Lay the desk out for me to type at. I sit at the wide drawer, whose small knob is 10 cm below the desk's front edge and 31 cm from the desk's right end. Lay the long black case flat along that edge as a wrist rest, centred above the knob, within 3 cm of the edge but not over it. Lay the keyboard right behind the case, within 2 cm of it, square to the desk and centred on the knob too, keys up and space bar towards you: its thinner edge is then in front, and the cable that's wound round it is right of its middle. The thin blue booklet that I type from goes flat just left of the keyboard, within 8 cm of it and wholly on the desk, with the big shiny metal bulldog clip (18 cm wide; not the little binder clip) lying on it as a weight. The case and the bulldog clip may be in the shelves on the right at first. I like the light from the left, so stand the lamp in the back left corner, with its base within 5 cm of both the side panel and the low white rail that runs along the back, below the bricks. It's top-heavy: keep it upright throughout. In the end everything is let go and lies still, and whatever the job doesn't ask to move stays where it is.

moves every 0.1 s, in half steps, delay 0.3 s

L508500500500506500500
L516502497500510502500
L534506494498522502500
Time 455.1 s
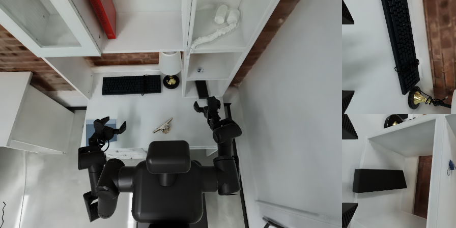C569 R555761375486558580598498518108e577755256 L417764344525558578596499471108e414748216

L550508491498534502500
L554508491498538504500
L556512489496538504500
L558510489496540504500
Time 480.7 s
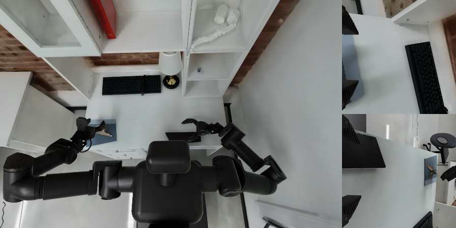C569 R516777327418557507502491600086e619725250 L378772343499571570597517485079e370658247

R465494568519508481489 L487508553499526526489
R465496566517508479485 L485508555501528526485
R463494566517506479489 L485510555501528526490
R463492568519506481485 L485510553499526526485
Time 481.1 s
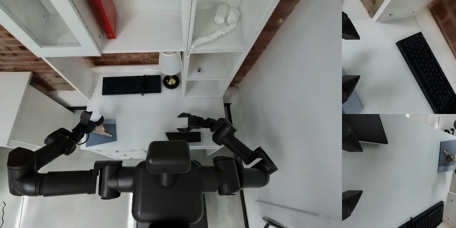C569 R511778341429568520506478597070e614731261 L375774354500571570587534466063e368664252

R465498568519506479489 L485508553499526524490
R467502568517506479485 L485508555501526524485
R465500566517506479490 L483510555501524526489
R467500566517508477485 L485508553501524524485
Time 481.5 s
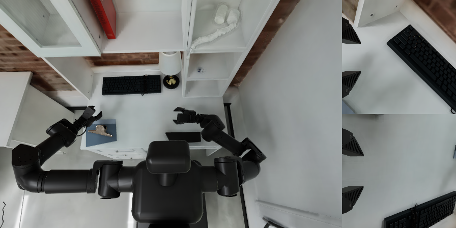C569 R505778354442575533508465593055e605736274 L373776364501571570570550449048e367672255

R465500564517508477490 L485506555501524524489
R465500566517506479485 L483508555501524524485
R467502568515506477489 L485506555501524524490
R470502570517508477485 L483502557501524524485
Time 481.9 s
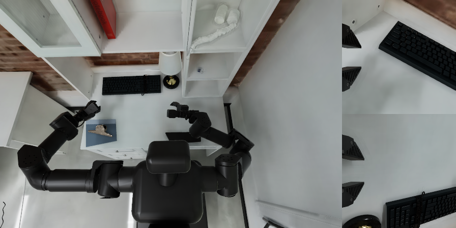C569 R500779368457578546507453588039e593737288 L370778375501572570547561437032e366685258

R467498568519508477490 L485498561503524522490
R471502562515506479485 L487500555503522520488
R475500553513506481489 L488504545501518518492
R482498545511506485493 L490502535501516514500
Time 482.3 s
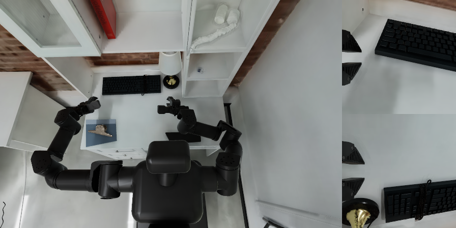C569 R495780381473578557504442581024e580735300 L367780385501572569521567429017e368705260

R487498525508502492500 L495502520500508506500
R493498522506502494494 L496502506
R493500524506502492494
R489498525506502492500 L502504498
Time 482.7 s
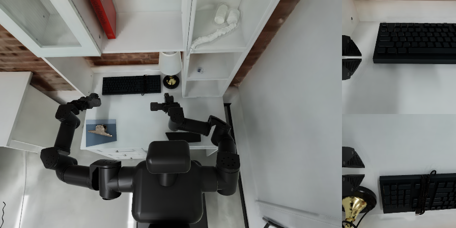C569 R491780390484575564500436576012e568733306 L365780393502572570504569428004e373713267

R491498518506502494500 L502504498
R493498516506502496500 L502504498
R495498514504502496500 L502504498
R495498514504502496500
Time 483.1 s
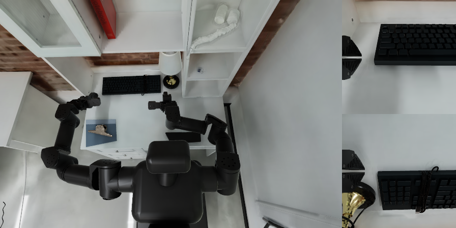C569 R489781395488574566499433574004e563732308 L365780393501572570504570428004e373713268

R495496514504502496500
R495498512504500496500
R496496508
R498498504
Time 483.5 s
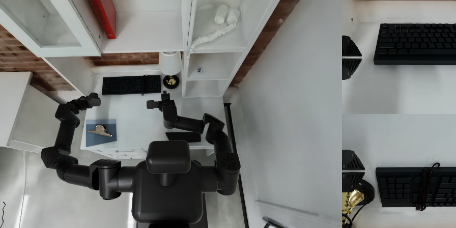C569 R488781397491573568498431573004e560731309 L365780393501572570504570428004e373713268

R498498502
R498498502
R498498502
R498498502
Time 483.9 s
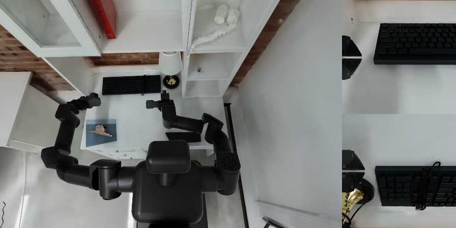C569 R488781398492572569497431572004e559731309 L365781393501572569504569428004e373713269

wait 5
R500502504 L500502504
R501504510 L501506510
R499510520 L499508522
R499516528 L498510530
R500520532 L498512536
R500524534 L498514540
R500524534 L498514540
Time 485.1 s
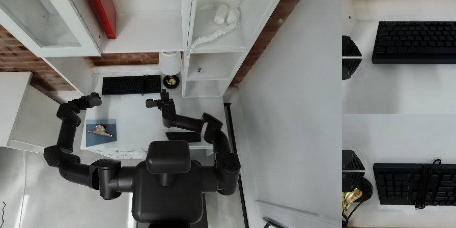C569 R487781401492571570496430571004e557731309 L365783395502572569503569428004e375716272

R502520530 L496510536
R501514522 L495504526
R497506510e489486511 L501498514
R490502503e489486511 L506498506
